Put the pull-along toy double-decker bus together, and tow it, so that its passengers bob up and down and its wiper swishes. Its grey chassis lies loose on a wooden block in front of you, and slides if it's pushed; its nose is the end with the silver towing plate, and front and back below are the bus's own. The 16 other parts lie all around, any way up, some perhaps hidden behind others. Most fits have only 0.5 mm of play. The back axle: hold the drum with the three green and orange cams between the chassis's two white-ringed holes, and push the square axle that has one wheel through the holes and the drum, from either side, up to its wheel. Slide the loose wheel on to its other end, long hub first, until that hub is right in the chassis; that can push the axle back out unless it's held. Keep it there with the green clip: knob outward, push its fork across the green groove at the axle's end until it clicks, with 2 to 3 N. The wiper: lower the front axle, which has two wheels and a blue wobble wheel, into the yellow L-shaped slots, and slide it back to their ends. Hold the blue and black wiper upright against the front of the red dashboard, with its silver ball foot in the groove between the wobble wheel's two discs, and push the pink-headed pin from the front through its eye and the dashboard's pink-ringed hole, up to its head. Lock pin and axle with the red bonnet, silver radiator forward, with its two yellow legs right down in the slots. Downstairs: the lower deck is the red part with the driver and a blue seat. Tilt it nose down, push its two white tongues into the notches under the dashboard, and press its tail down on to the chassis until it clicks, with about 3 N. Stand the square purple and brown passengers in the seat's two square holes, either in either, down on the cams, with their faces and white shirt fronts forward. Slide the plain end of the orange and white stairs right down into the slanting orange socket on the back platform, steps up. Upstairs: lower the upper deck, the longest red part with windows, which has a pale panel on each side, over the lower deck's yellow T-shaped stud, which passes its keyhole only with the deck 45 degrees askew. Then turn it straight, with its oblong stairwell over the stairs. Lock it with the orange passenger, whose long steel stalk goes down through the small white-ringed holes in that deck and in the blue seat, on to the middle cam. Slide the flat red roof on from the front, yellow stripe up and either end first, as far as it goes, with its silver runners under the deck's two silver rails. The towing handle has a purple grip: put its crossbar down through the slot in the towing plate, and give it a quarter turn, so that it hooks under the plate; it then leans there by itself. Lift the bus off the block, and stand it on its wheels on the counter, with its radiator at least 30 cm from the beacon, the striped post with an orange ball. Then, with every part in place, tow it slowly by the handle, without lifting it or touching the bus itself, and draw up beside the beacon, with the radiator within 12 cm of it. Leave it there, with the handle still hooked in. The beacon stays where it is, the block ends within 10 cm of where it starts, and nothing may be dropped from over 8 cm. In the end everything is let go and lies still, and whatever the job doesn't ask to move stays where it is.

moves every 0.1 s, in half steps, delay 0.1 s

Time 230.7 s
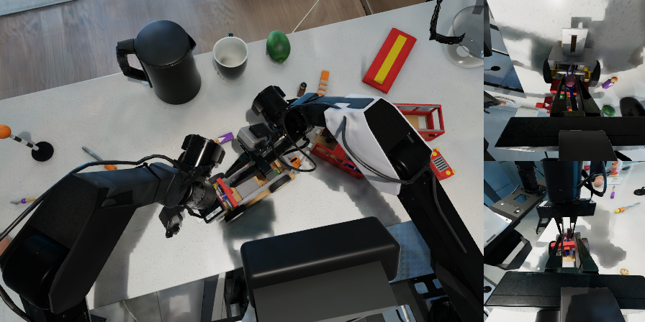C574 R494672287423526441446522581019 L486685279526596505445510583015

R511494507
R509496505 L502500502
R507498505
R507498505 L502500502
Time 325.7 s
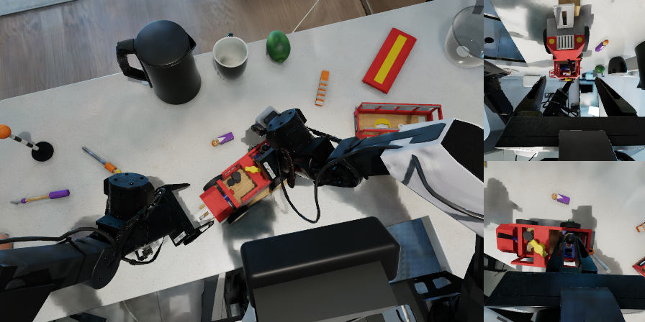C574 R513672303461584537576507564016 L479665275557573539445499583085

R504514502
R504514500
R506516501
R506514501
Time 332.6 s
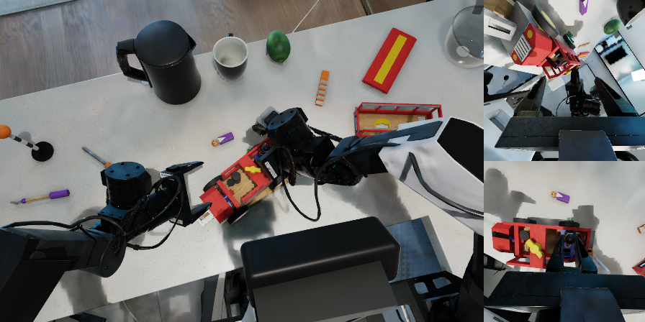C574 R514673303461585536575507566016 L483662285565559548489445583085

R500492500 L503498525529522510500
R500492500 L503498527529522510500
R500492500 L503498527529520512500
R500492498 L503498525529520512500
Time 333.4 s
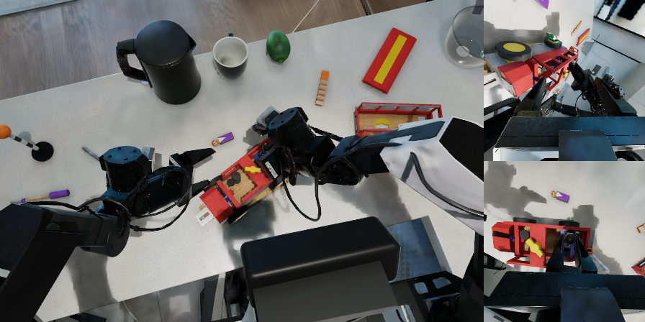C574 R514673303461585535575507566016 L485660293573549548523416550085

L499504522531518510500
L500506520531518510500
L498508520531516512500
L498506520531516512500
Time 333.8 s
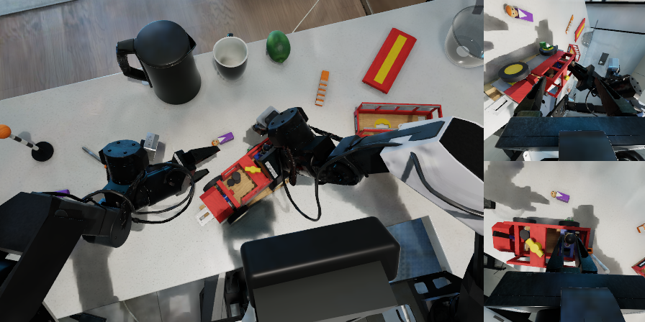C574 R514673303461585535575507566016 L486661296576543548535410526085

L498508518531518512500
L498508518533516512500
L498510518533514512500
L498510518533516512500
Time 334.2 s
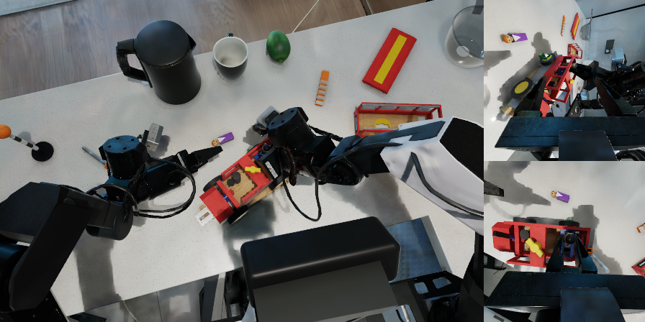C574 R514673303461585535575507566016 L486662300579538548546411496085

L496512516533516512500
L494512517533514510500
L494514515533512510500
L494516515533512512500
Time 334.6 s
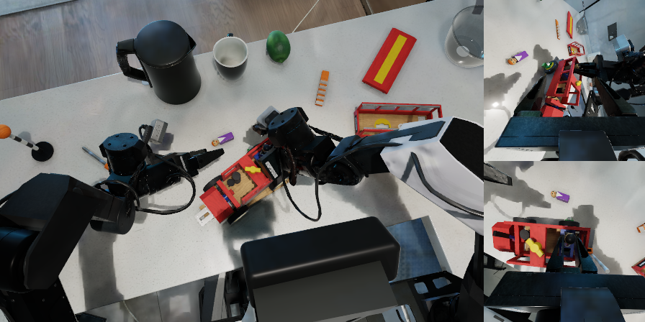C574 R514673303461585535575507566016 L486663302582534547550418472085

L494516513533514512500
L494516513533514510500
L494516513533512510500
L494518513533512512500
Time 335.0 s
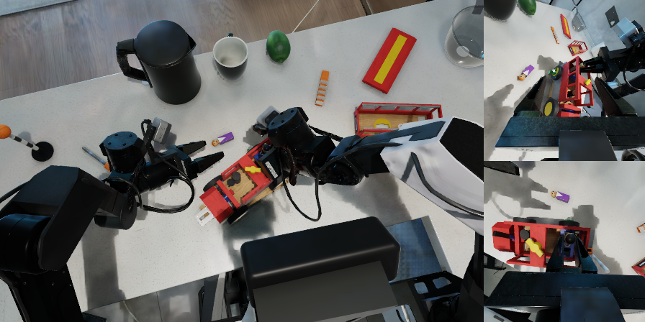C574 R514673303461585535575507566016 L486666304584529546552432448085

L494516513535512512500
L494516513535512510500
L494516513535512510500
L494518513533512510500
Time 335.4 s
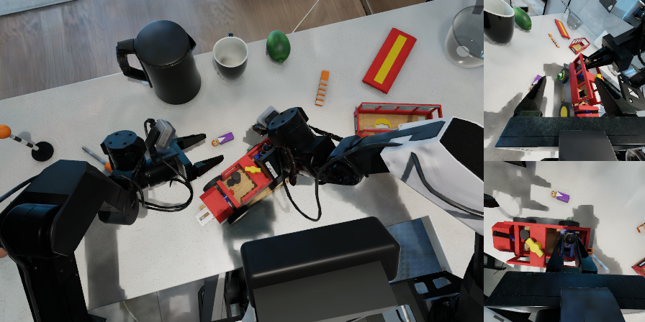C574 R514673303461585535575507566016 L486668306586524544550452428085

L492516513533512512500
L492516513535512512500
L494514513531512510500
L495516511527512509500
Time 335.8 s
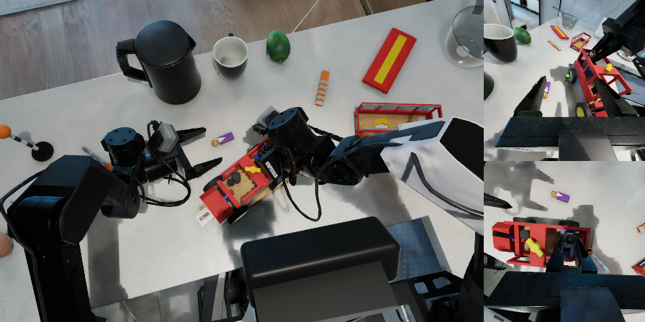C574 R514673303461585535575507566016 L485671308589520541546476414085

L495514509519508506500
L493512509521508507500
L495514509527510509500
L495512509519506506500
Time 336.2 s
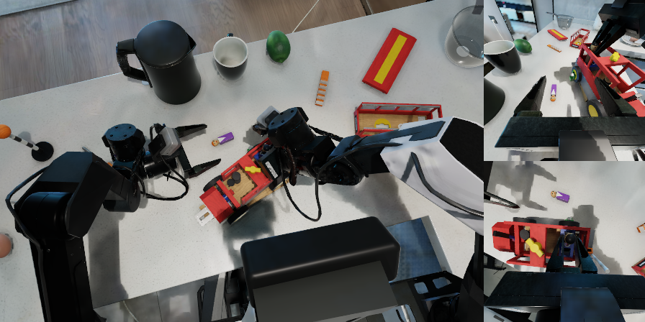C574 R514673303461585535575507566017 L485673309591518538539495408085

L495506505506502503500
L496504502
L496500502
L496500502
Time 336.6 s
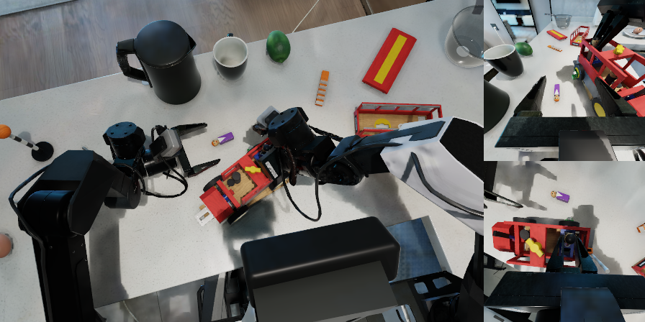C574 R514673303461585535575507566017 L485674310591518537538500407085

hold
hold
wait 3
R498496500503504494490
R494494497508508487490
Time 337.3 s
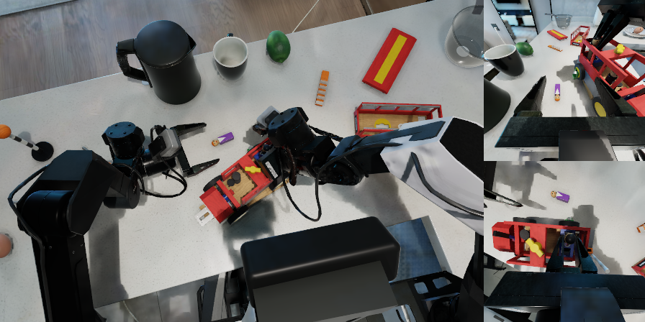C574 R514673303462585536576506565017 L484674310591518537538500407085

R492494497505506491490
R490494501
R498498504
R499498506
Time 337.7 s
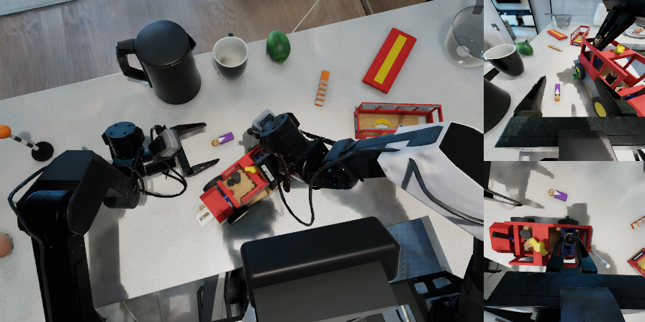C574 R514672302467586539577501563017 L484674310591518537538500407085

R497498506
R497498506
R500498504
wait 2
R499502506
R501504512502502498490
R501504510
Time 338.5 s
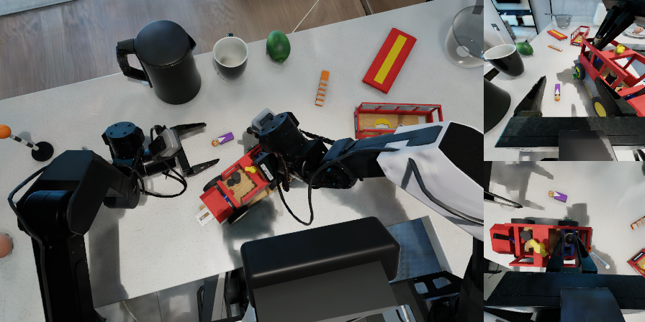C574 R513672303467586540578501563017 L484674310591518537538500407085

R501502506
hold
hold
hold
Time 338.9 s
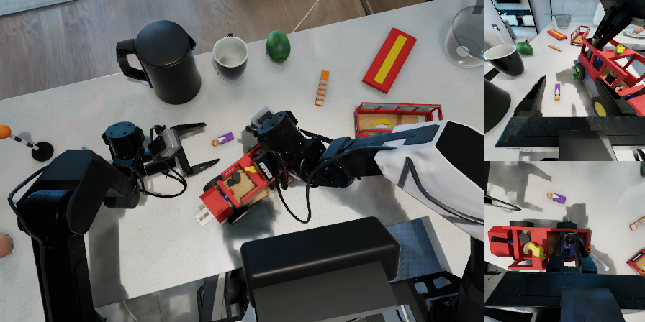C574 R513672304468586540578500562017 L484674310591518537538500407085

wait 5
R502500498500498500490
R505498495
R502498496
hold
hold
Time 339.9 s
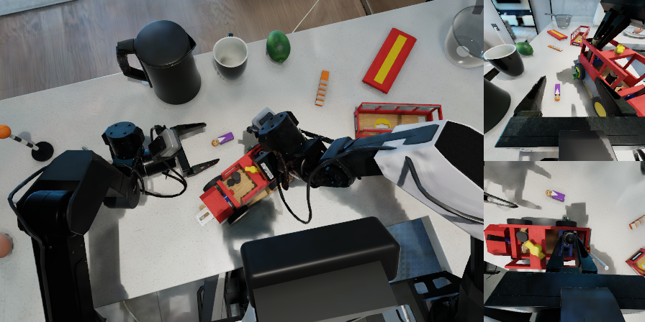C574 R514673303469586540578499563017 L484674310591518537538500407085

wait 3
R495496495500498502490
R493496493500498504490
R495496495
R497496496
R498502498
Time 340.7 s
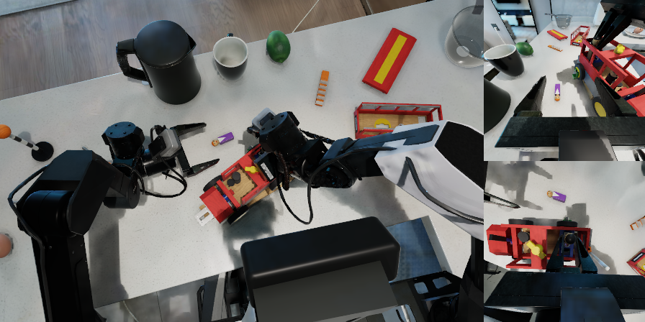C574 R514673303467586540578500563017 L484674310591518537538500407085

R500508498
R502508498498500498490
R502508498
R502508498
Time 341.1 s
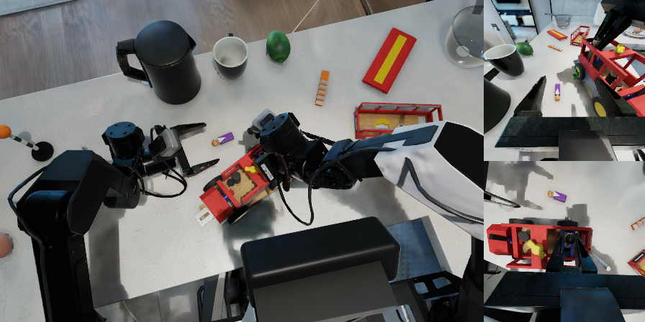C574 R513673303467586540577501563017 L484674310591518537538500407085

R500512500
R502514500
R502512500
R502508498
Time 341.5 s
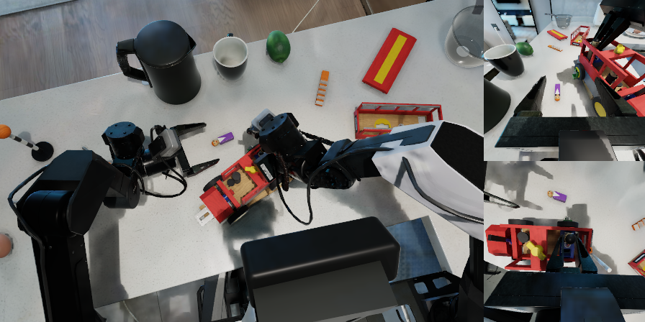C574 R513674303467586540578501563017 L484674310591518537538500407085

R502506498
R502506498
R502506498
R502506498
R502504498
hold
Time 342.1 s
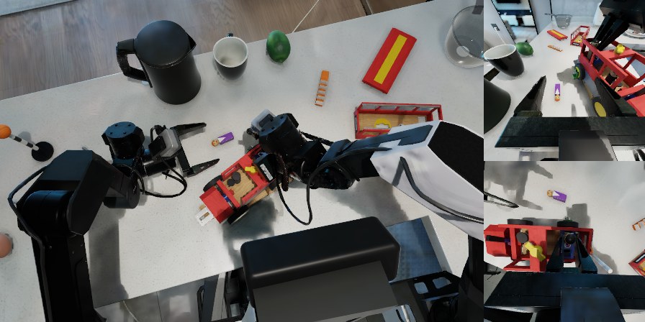C574 R513674303467586540578501563017 L484674310591518537538500407085

hold
R502512500 L493514507496498514490
R502522498 L488526513491498525490
R502526498 L490526515486498531484
R502524498 L496524514488500531489
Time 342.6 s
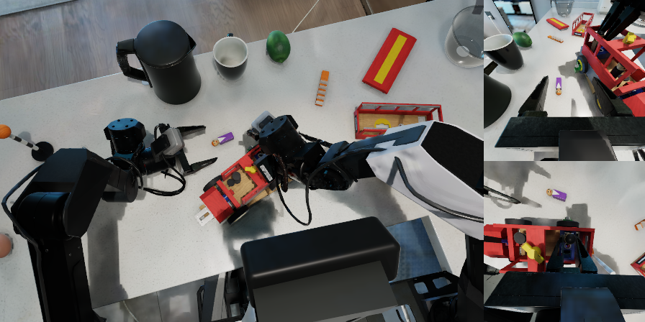C574 R513677303467586540578501563017 L483679311588531537538501408073

R502514498 L499528512486500529484
R502508498 L499530512486500529489
R502504500500500500514 L497534510486500531484
R502504498500500498508 L497534510486500531489
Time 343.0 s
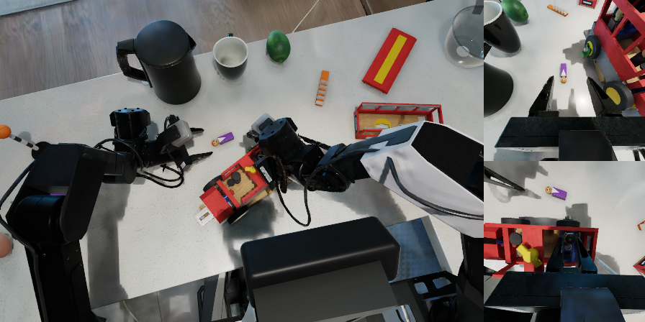C574 R513679303467585540578500563017 L480686314578553534540501408054

R502502500500500498506 L497534510486500531485
L497536510486500531490
R507472489 L503520506492502517494
R515446476 L510506501
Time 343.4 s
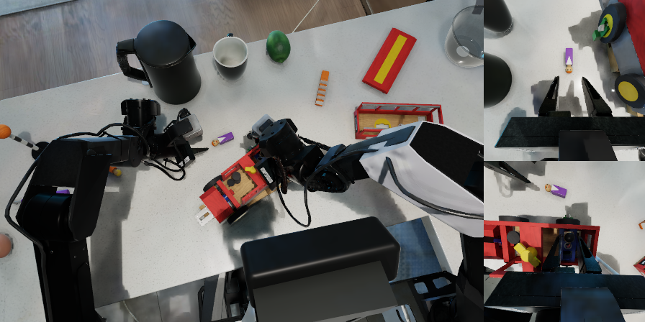C574 R514679302468586539577500563024 L478692316564572529540501409037

R515444480 L506502499
R508434483501500506500 L506502497
R513434479 L506502497
R512446481 L506502497
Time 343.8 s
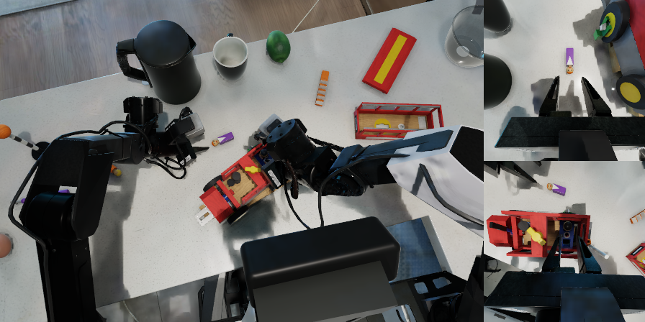C574 R518670299469587539578500563024 L478692316564571529540501408036

R501444494 L504502498
R498452498
R494454499
R494458501
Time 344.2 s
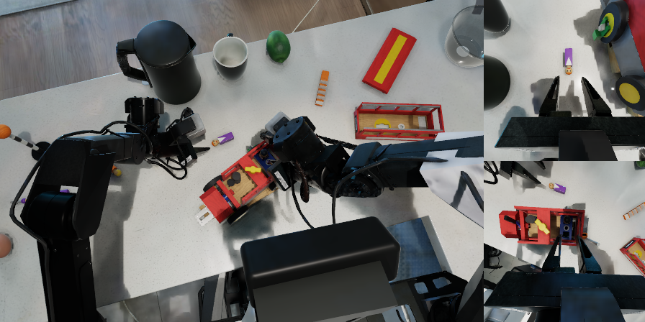C574 R519663296469587538577500563024 L478693316564572528540501408036

R496464502
R496470502
R494472501
R494474501
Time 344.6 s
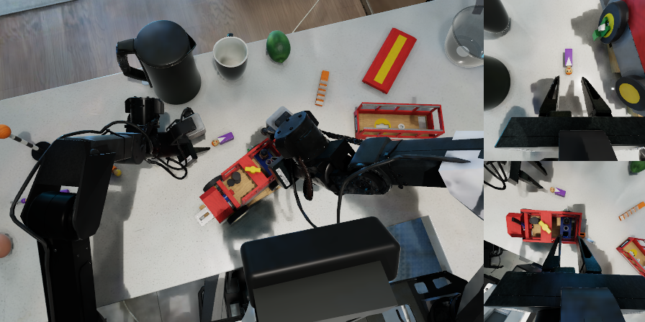C574 R519658297469587538577500563024 L478693316564572528540501408036

R496476502
R496474502
R496480500
R494484499
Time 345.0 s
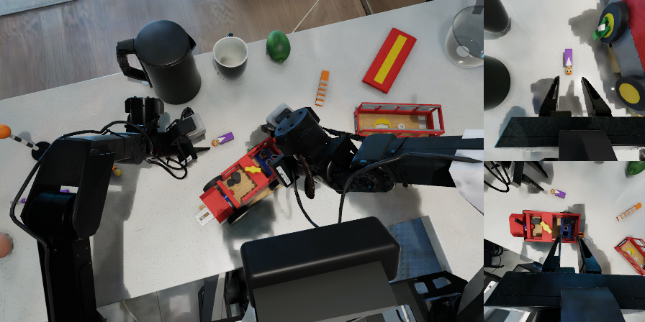C574 R519655297469587538577500563024 L478693316564572528540501408036

R496490500
R496490500
R496492502
R496492502
R498492500
R498494500
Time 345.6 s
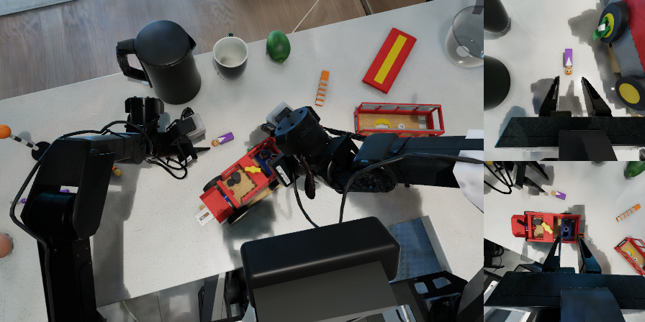C574 R519654297468586539577500563024 L478693316564572528540501408036

hold
hold
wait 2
L513516506
L525528511
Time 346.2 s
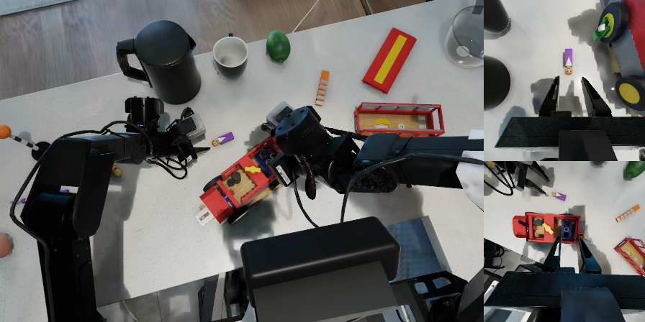C574 R519653297468586539577501563024 L479693316564571529540501408036

L525530509498498500500
L521524509
L515520510
L515516510
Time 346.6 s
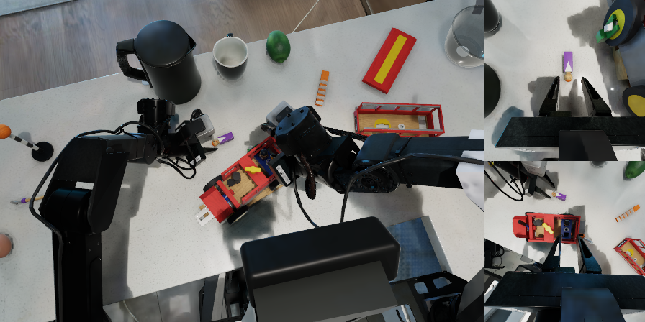C574 R519653297468586539577501563024 L483698318564572528540500408036

L511516507
L511514505
L507508505
L507508505
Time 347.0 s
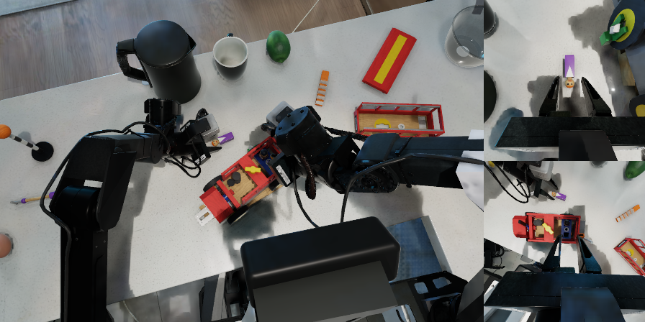C574 R519653297468586539577500563024 L485701319564572528540501408036

L507508505
L507510505
L506508503498500498463
L502502502500500498463
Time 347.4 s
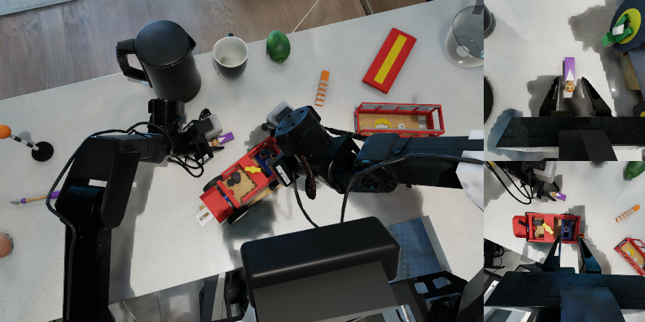C574 R519653297468586539577500563024 L487702320564572528540501408029

L500500502500498500478
L498500500500498500484
L500500500500498500484
L498502500498500500484
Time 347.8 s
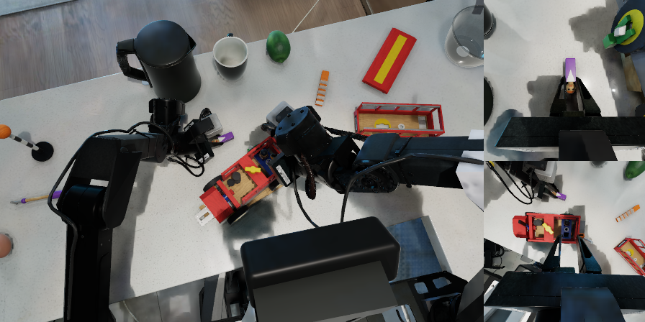C574 R519653297468586539577500563024 L487702320564571529540501408016

hold
hold
hold
hold
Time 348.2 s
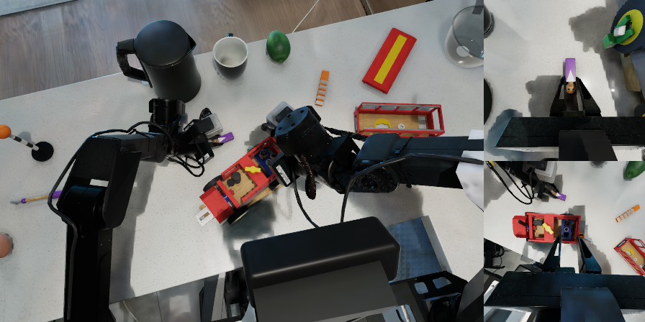C574 R519653297468586539577500563024 L487702320564571528540500408016

R530506500496506498500 L502476498498498500490
R561512499489512495500 L506450497
R580514502485514492500 L508430497498496498490
R558508505491510493500 L510444499
R556508503491510495500 L520450498497492494490
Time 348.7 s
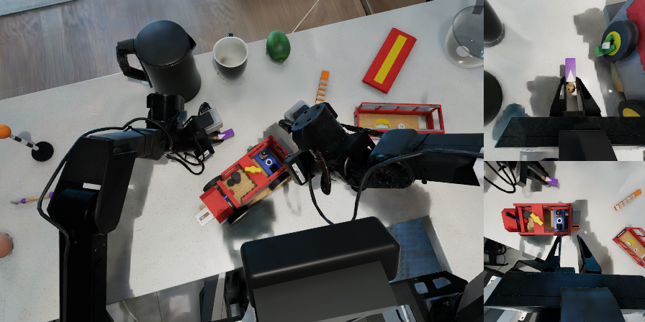C574 R528655297473590535581502558024 L488694320564571529542499409016

R566510500487512494500 L533446496491486489490
R581510500485514492500 L545434495490486487490
R554504502491510495500 L532446502497492492490
R554506500491510495506 L530448500497492490490
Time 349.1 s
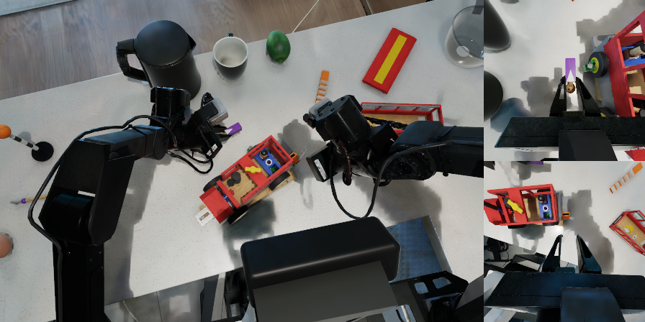C574 R539657296479593529585503553024 L493684319566569530550490414016

R566510500487512494506 L533444494490484487490
R583510500485514490500 L543432491490484485490
R583508500487514490500 L543424491492486483490
R581510498485514492500 L540428489490486483490
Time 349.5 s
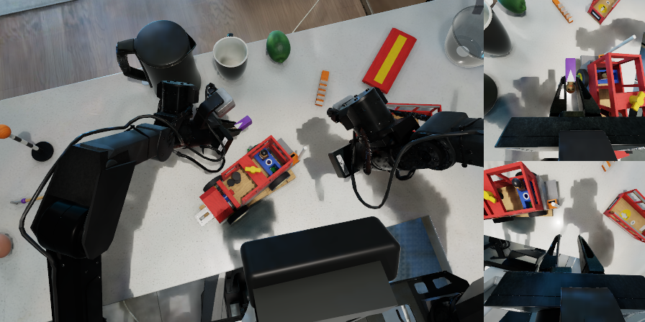C574 R552658296485596522589503546030 L500674318569565532558478421016

R581510498485514492500 L538432484488486484490
R582512502485516492505 L538434482488486484490
R580512502485516492505 L536436482488488482490
R580512502485516492500 L532440482488488482490
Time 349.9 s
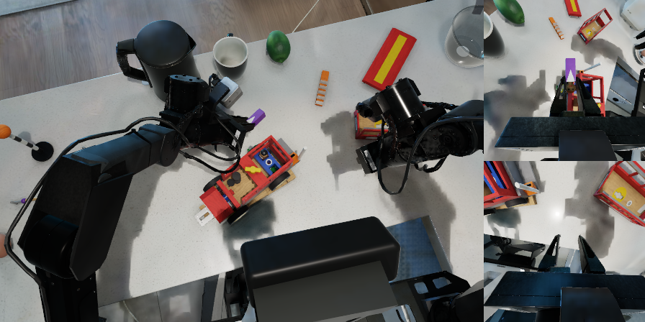C574 R566660296492599513593503538033 L507661316572560534563464431016

R579510499485516492500 L528456481486488486490
R581510500485516492500 L526472481483490488490
R579510499485516492500 L524482481481490490490
R550510500491512495500 L527494477475486489490
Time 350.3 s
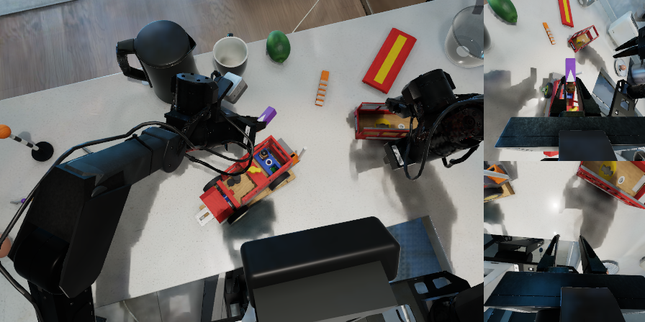C574 R583662295499600503596500528034 L513654313575556534565448444016

R520506500496506498500 L529500473469486486490
L532506470467486488490
L529506473467486488490
L530508471467486490490
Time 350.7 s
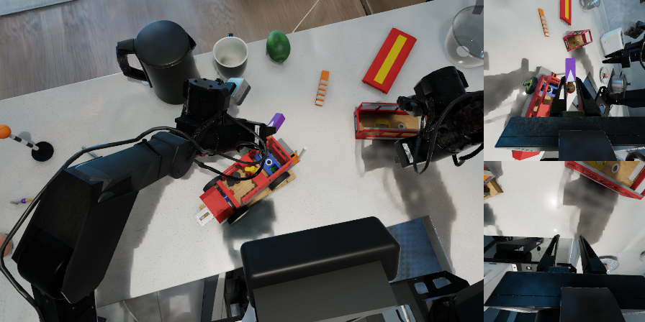C574 R585662295500600501597500525034 L517653309576557531565433463016

L528508471467484490490
L530508469467484490490
L530508471467486490490
L530506471467486492490
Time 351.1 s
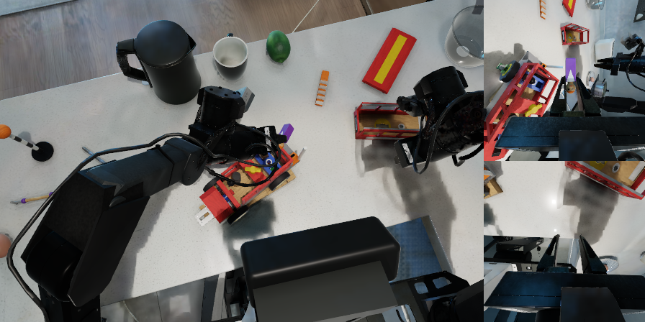C574 R585662295500600501597500525034 L523655304577558527562422489016

L528506471467484492490
L528504471467484492490
L525504473469484492490
L526504471468482494490
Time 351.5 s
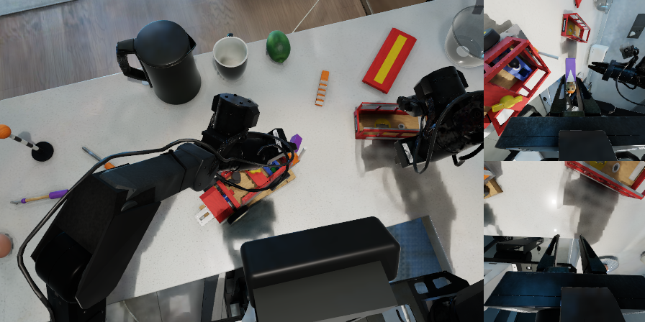C574 R586662295500600501597500525034 L527656299578559522557419516016

L526506469466482494490
L526504471466482494490
L521506472468482496490
L521504472468482496490
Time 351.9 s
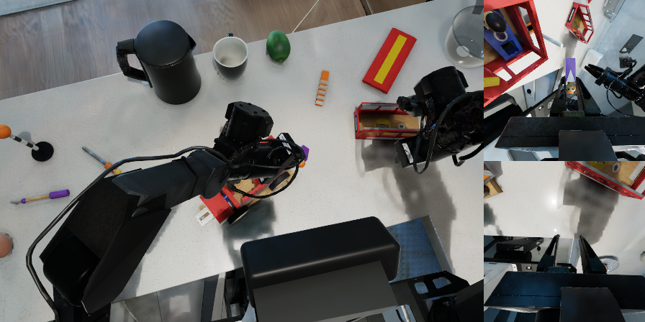C574 R586662295500600501597500525034 L532657295577560519548424543016

L519502472468482496490
L519504474468480496490
L519502474468480496490
L517504472470480498490
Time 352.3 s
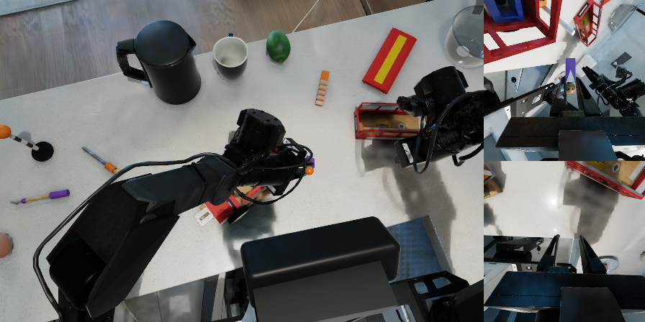C574 R586662295500600501597500525034 L535657291577562517537436567016

L517504472470480498490
L518504470468480498490
L518504470468478498490
L517502472470478498490
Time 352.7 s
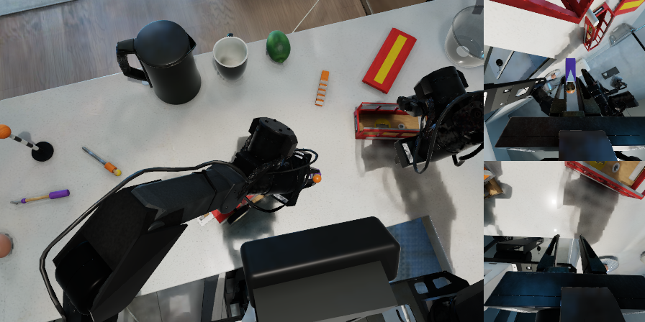C574 R586662295500600501597500525034 L538658286575564515524453585016

L516502470470480498490
L517506474472478499490
L519510474472476499490
L527528479472476499490
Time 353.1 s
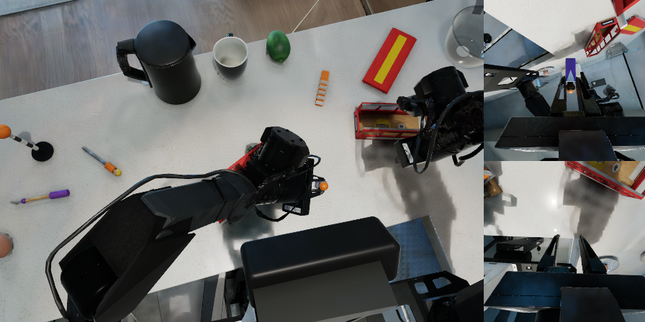C574 R586662295500600501597500525034 L541659282574566514507472596016

L534542484474476501490
L533562490479480504490
L533568492488484503490
L527568497490486501490
